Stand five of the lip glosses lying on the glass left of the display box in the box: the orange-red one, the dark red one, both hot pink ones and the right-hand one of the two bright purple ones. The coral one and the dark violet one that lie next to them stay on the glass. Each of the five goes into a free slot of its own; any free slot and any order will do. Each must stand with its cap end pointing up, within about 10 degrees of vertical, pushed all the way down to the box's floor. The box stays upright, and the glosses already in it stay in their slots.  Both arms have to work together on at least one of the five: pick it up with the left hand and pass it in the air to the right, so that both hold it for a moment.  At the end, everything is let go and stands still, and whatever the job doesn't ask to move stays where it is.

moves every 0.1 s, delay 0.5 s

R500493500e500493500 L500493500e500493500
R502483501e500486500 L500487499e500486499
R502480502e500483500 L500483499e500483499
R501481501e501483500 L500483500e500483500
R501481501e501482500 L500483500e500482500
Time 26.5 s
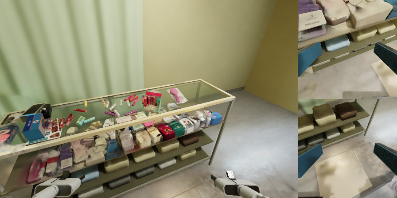C530 R603703370499568573600502499094e605648242 L395701368499566575600500501094e391648239 E500530

R501481501e500482500 L500483499e500482499
R501480501e500483500 L499483499e500483499
R501481500e500483500 L499483500e500483500
R501481501e500482500 L500483500e500482500
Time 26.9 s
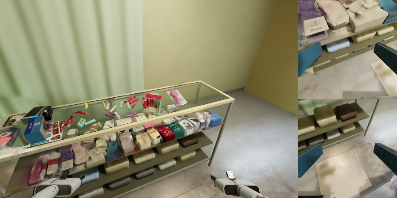C530 R600698369499568573600502500094e603643241 L393695367499566575600500502094e390643238 E500530

R501481501e501482500 L500483499e500482499
R501481501e501483500 L500483499e500483499
R501481501e500483500 L500483500e500483500
R501481501e500482500 L500483500e500482500
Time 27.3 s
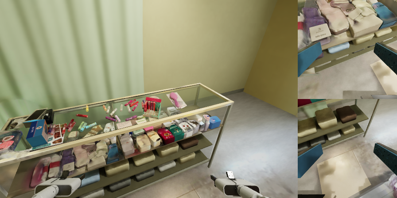C530 R605699367499568573600502499094e607645240 L398696367500566575600500501094e393644238 E500530

R501481501e500482500 L500483499e500482499
R501481501e500483500 L500483499e500483499
R501481501e501483500 L500483500e500483500
R501481501e501483500 L500483500e500483500
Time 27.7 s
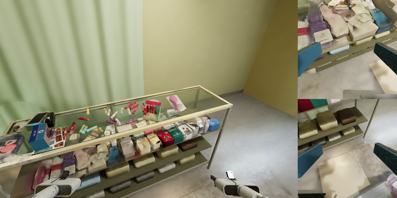C530 R607699370499568573600502499094e609644242 L399696368499566575600500501094e395644239 E500530

R501482501e500484500 L499484499e500484499
R501489500e500491500 L499491499e500491499
R501495501e500497500 L500498500e500497500
R501498501e500499500 Le500499500
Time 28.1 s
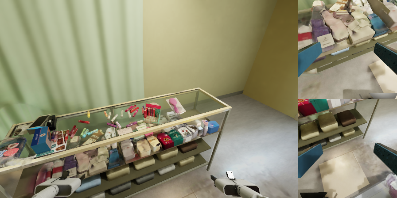C530 R606698372499569573600502499094e609643245 L398695371499566575600500502094e395643242 E500530

R501498501e500499500 Le500499499
R501498501e500499500 Le500499499
R501498501
R501498501
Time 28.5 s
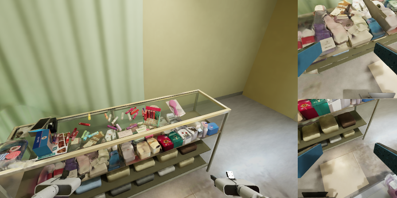C530 R600698371500568573600502498094e601643243 L392695372500566575600500500094e387643243 E500530

R501498501
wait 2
R487490502501500503466 L513493504500501500460
R473481504502499506466 L525488509500502500460
R461473506504499509477 L538482515500503500460
R453467507505499511491 L546478518500503500461
R450465508504499511500 L549477519501503500475
R449465508504499511500 L549477519501503500488
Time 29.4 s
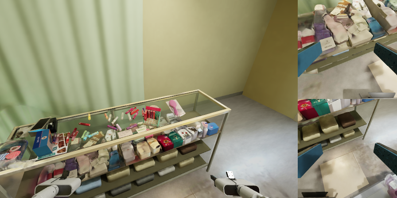C530 R599696371499568574600504498083e599643243 L394695372500567575600500500083e390643244 E500530

R450465508505499511500 L548477519500503500500e514494528
R450465508505499511500 L548476519500503500500e508493531
R450464508504499511500 L547476519500504501500
R450464508504499511500 L548477519500504500500
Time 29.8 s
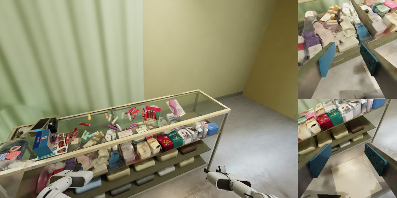C530 R579683374488562577598519500060e592643244 L413686379504566575600500495031e398643252 E500530

R450465508505499512500 L549476519501503500500
R450465508505499512500 L549476519501503500500e509484535
R450464508504499511500 L549476519500504500500e503481539
R450464508504499511500e485493509 L546476519500504501500
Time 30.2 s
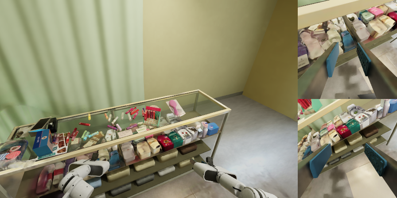C530 R557667378477554581594535504060e579642246 L434676387508566574599500490031e406640264 E500530

R453466508504499511500e492495509 L546476518501503500500
R457469507505498509500 L543479517501503500500e512476531
R470477505503499507500 L531484512e501479528
R480485503502500504500 L519488509501502500500
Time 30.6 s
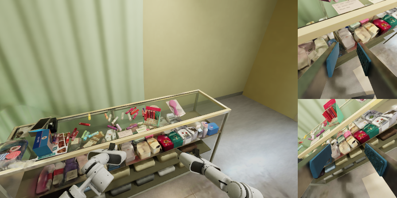C530 R535652381467543584586550508060e568639249 L455667395511566574599500485031e415633278 E500530

R490492502e506501505 L509494505
R497498500e511503505 L502499500
R501500500
Le497497504
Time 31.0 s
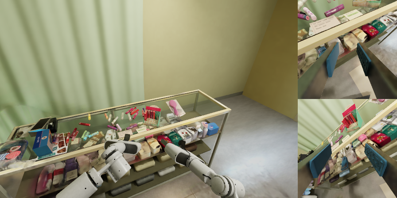C530 R517639384460533585578561513060e563637252 L474658401514565574598500481031e420625289 E500530

Le497497504
hold
hold
hold
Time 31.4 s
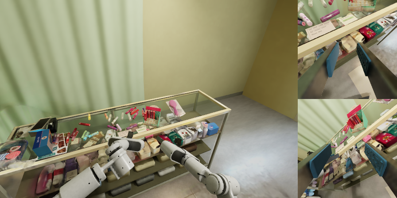C530 R515638385460532586577562513060e563636253 L475658402515565574598500480031e421622292 E500530

B504502499
B509504498
B513507497
B516508496
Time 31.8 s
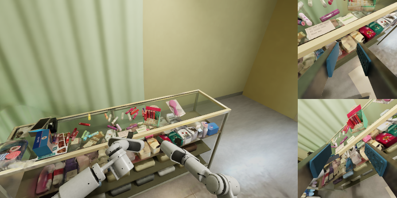C530 R515638385460532586577562513060e563636253 L476658402515565574598500480031e420622293 E500530

B517509496
B517509495
B517509495
B517509495
B517509496
B517508496
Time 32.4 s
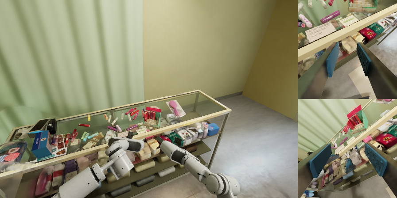C530 R515638385460532586577562513060e564636254 L476658403515565574598500480031e420622293 E500530

B517508496
B517508495
B517509495
B517509495
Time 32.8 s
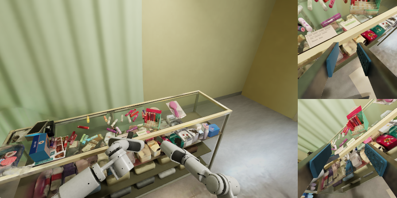C530 R518639384459532586577562514060e568637253 L479659401515565574598500481031e424623291 E500530

B517509495
B517509496
B517509496
B517509496
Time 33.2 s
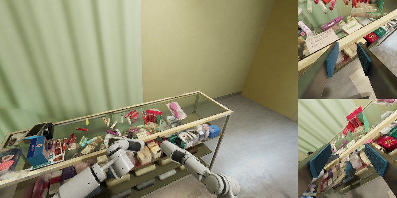C530 R517640384460532586577562513060e566639252 L478660401515565574598500480031e422625291 E500530

B517509496
B517509495
B517509495
B517508495
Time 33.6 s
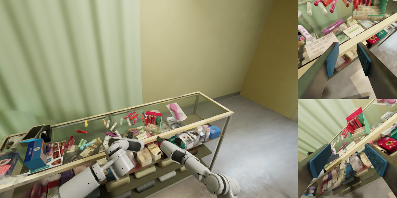C530 R518640384460532586577562513060e566638253 L478660402515565574598500480031e423624292 E500530

B517508496
B517508496
B517509496
B518509495
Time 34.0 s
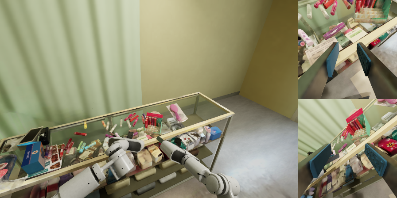C530 R518644384459532585577562514060e569642253 L479664401514565574598500482031e425628290 E500530

B518509495
B518509495
B517509495
B517509496
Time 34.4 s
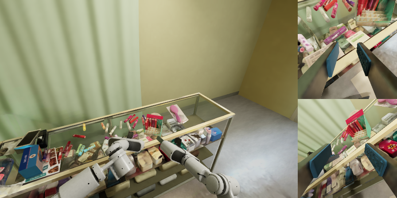C529 R519637385460532586577562513060e567636253 L479658402515565574598500480031e424622292 E500530

B517509496
B517509496
B517509495
B517509495
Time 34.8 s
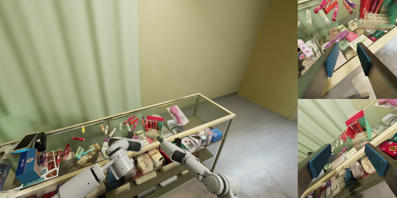C531 R521642385459532586577562514060e570641254 L481663402515565574598500481031e426627292 E500530

B517508495
B517508496
B517508496
B517509495
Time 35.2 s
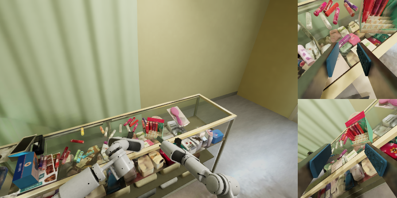C531 R519642384459532586577562514060e568640252 L479662401515565574598500481031e425626291 E500530

B517509495
B517509495
B517509496
B517509496
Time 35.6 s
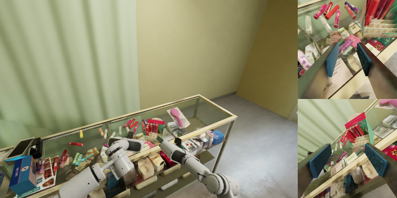C530 R518636384459532586577562513060e567635252 L479657401515565574598500481031e424621291 E500530

B517509496
B517509495
B517509495
B517509495
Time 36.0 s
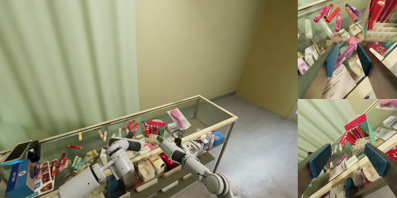C530 R514642385460532586577562513060e562641253 L474663402515565574598500480031e419627292 E500530

B517509496
B517509496
B517509496
B517508495
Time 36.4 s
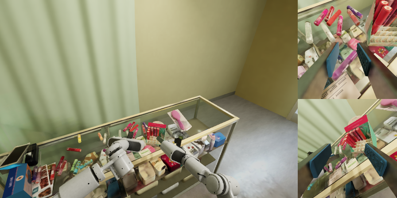C530 R520642384459532586577562514060e569640252 L480662401515565574598500481031e425626291 E500530

B517508495
B517508495
B517509496
B517509496
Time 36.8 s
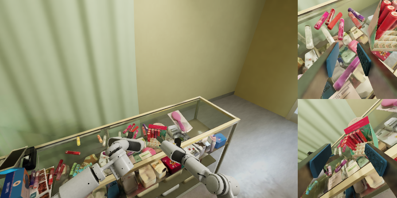C531 R516641380460532586577562513060e564639249 L477661398515565574598500480031e421625288 E500530

B517509496
B517509495
B517509495
B517509495
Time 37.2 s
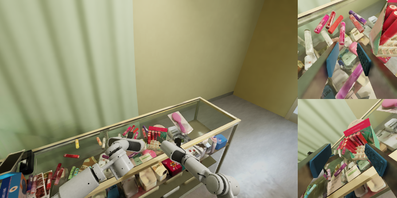C530 R521638385459532586577562514060e570637254 L482659403515565574598500481031e427623293 E500530

B517509496
B517509496
B517509496
B517509495
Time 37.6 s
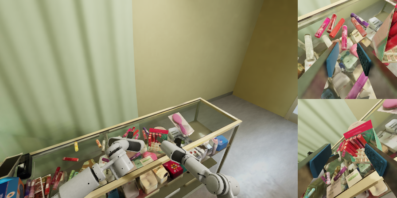C531 R519646383459532585577562514060e569644252 L480666400514565574598500482031e426630290 E500530

B517509495
B517509495
B517509495
B517509496
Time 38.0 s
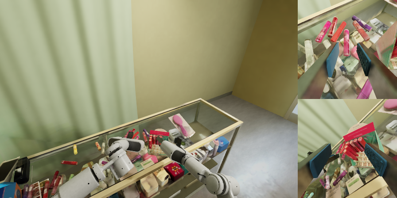C531 R518641382460532586577562513060e566639251 L479661400515565574598500480031e423625290 E500530

B513506497
B508504498
hold
hold
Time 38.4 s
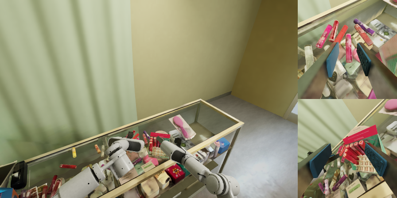C530 R523637387459532586577562513060e572635255 L483657404515565574598500481031e428621294 E500530

hold
hold
L504508497500498500500
L508516493499496500500
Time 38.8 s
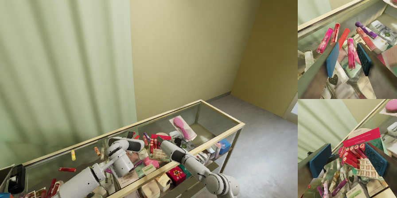C531 R523639378459532586577562514060e573638247 L484660395514565574598500481031e430624285 E500530

L506516495e497498504
L503513498e488497509
L499513500
L500514500
L500511500
L500508500e492496507
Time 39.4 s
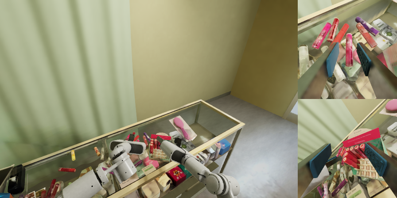C531 R524639378459532586577562514060e573638247 L487665393512566574599499485031e431624284 E500530

L500505500e491495509
L499502501
hold
hold
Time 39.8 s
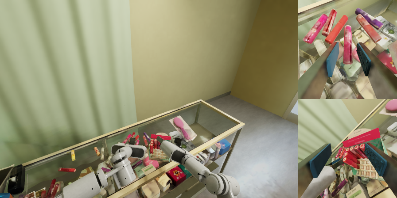C531 R523639378459532586577562514060e573638247 L486670393512566574599499485031e428623286 E500530

hold
hold
R500500500500500500484 L501500500500500500476
R500500500500500501484 L502500500500500500476
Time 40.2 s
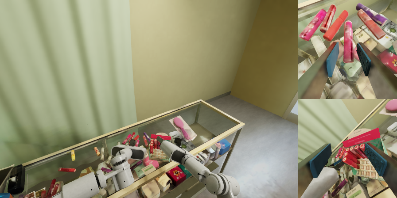C531 R523639378459532586577562514060e573638247 L486672393511566574599500485031e426623287 E500530

R500499500500500500494e509502504 L501499500501500500487
Re508502504 L500499500501500500493
R495498500497499503500 L500483499500501500493
R489496500494498507500 L500466499500502500493
R484493500492498510500 L502458496500514494490
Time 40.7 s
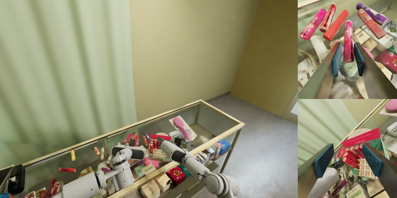C531 R523639378459531586577563514045e574638247 L486672393511566574599500485015e426623288 E500530

R480492499490498513500e501495518 L503457491500526489490
R478492499489498513500e507496522 L500466489500529487490
R480492500490497511500 L500473490501530487490
R479491500490497512500 L500475489500530487490
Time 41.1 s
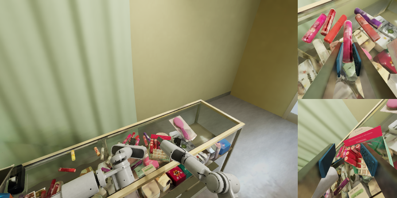C531 R521639378456533583574567512045e575638250 L487665393513565574599499483015e421622289 E500530

R479492500489497513500 L500474490500530487490
R478493502489497513500e509494523 L500475491500528487490
R478493504489498513500e514495525 L500474492499527487490
R490496504495499506500 L501476495499518489490
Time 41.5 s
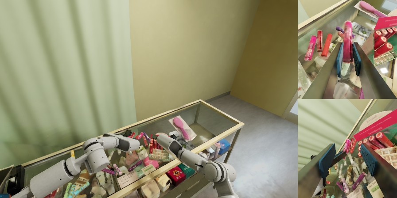C531 R512636377447537576559580502045e574635257 L489650388555559559580484442015e400618294 E500530

R491499510497499505500 L506476494500514489490e517493508
R486503517494498507500e509491524 L504486495499511493490
R490501516496499505500e514492523 L502493497499506497490
R496501513499500502500 L502495499
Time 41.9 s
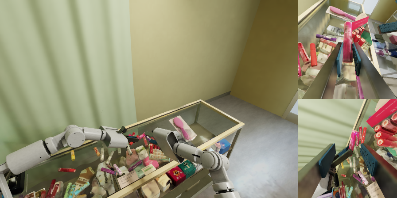C531 R503633378437538567542590488045e574632265 L488643384580551533550476417015e386605301 E500530

R498501507
hold
hold
hold
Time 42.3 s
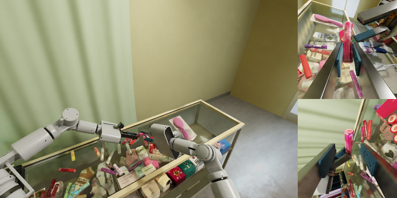C531 R498633383432537564535592484045e576630272 L490636383589541519532472410015e390601305 E500530

R500499504500500500480
R500500508500500500480
R500499505500500500473
R500499501500500500483e507499504
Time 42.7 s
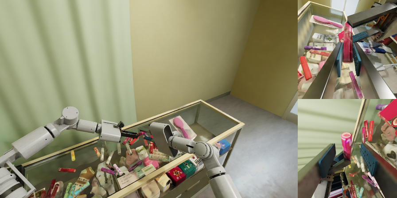C531 R497634385432537563534592483045e577628275 L490636383589541519532472410015e391601305 E500530

R500499500500500500492e507500503
R501500501500500500493
R500500501500500500493
hold
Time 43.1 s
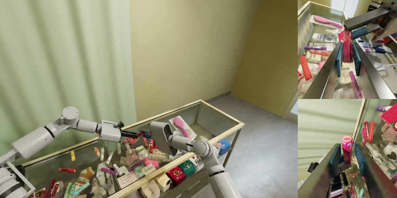C531 R497634387432537563534592483016e578628276 L490636383589541519532472410015e391601305 E500530

hold
hold
hold
L500500500500500500518
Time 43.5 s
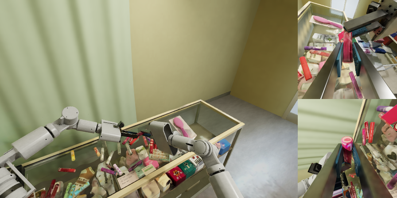C531 R497634387432537563534592483016e579628277 L490636383589541519532472410015e391601305 E500530

L500500500500500500518
L500500500500500500512
hold
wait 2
R513497501503502498490 L488499502500497502500
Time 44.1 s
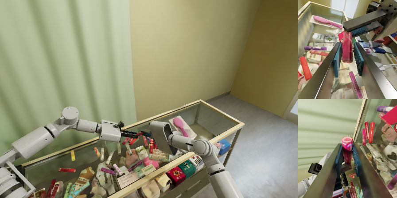C531 R497634387432537563534592483016e579628277 L490636383589541519532472410031e390601305 E500530

R526495502506503496490 L477498503499494505500
R525500489514508491490 L473510512499486511500
R520504476522512487490 L474520521499480515500
R515508469523513486490e495524434 L476524524500479516500
R514510468522513486490 L478525523500479517500e509506500
R517511471520511482490 L479524524500480517500e525516500
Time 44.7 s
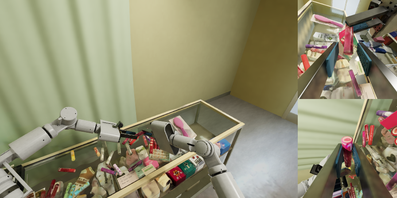C531 R503632388434536567536592486016e580631272 L485636383587544522537471412032e386600304 E500530

R521514475517510479490 L481525524499480517500
R514526493507504479490 L484526523499481515500
R507538510498501479490 L487528522499483514500e547512501
R502530512498500486490 L495523515500491508500e537513497
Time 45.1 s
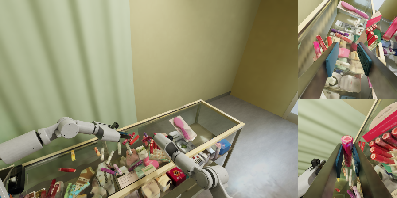C530 R507632383457520588555583508016e574636257 L470643399563563545569481430032e377597311 E500530

R497520507499500494490 L503518507
R498509504 L502509504
hold
hold
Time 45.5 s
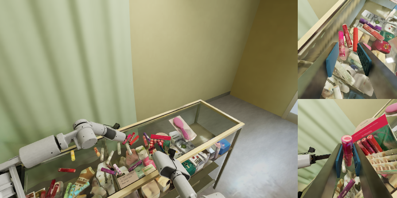C531 R518646373469520593579560514016e575639237 L466658403530576558589499455032e394603304 E500530

hold
hold
R498506501498499499490 L500505505500499500491
R497512503497498497490 L501511509500499500491
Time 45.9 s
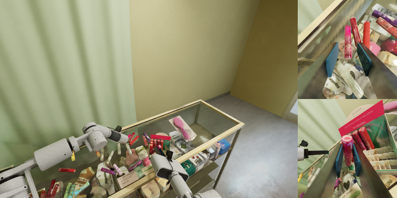C531 R517651375470522593582556513016e574639240 L467663404528577558590500457032e403606304 E500530

R497510503498499494490 L502511505
R496507502498500492490 L501509501
R495505501498500490490 L500506500e507506496
R495504500498500488490 L500505500e507506496
R495502501498500487490 L500505500
R496500501498500487490e494495511 L500504500
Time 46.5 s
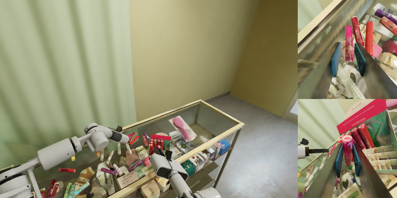C531 R516655376470526592585552513016e572638242 L467667407527576559591500458023e405606304 E500530

R495500500497500486490e497495514 L500503500
R496500501498500483490 L500503500
R492501502498500484490 L500504500
R489502502498500485490e492490519 L500504500
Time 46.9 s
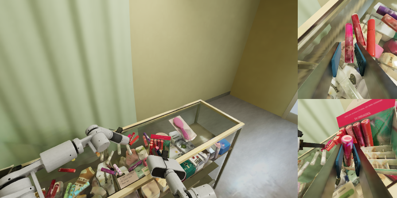C531 R514656376475534591593536512016e567635243 L467669407527576559591500458023e406608303 E500530

R491502502498500488490e502495523 L500503500
R495502503499500490490
R498501501500500495490
Re503500505
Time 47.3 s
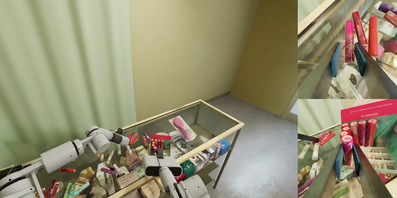C531 R512658377484542589598514511016e562632248 L467671407527576559591500458023e407608303 E500530

Re504501504
hold
hold
hold
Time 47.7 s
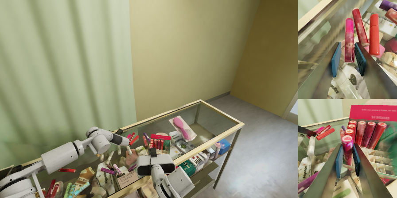C531 R508658377490545589599500511016e560629253 L467671407527576559591500458023e407608303 E500530

R500500500500500500514 L501502499500500500484
R500500500500500500514 L502503498500500500484
R500500500500500500509 L502501499500500500492
Re507501508 L501500500500500500492
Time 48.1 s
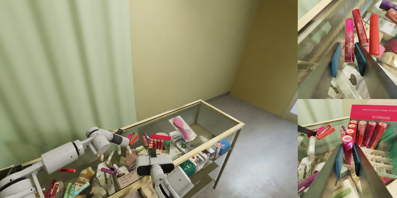C531 R508658377490545589599500511016e561629254 L467671407527576559591500458023e407608303 E500530

R500488491499500503500e512505505 L500486500500500500492
R502475483498500505500 L500471499
R501471486493500516500 L509462490500509494490
R499469491489500526500e519505515 L517456482500517489490
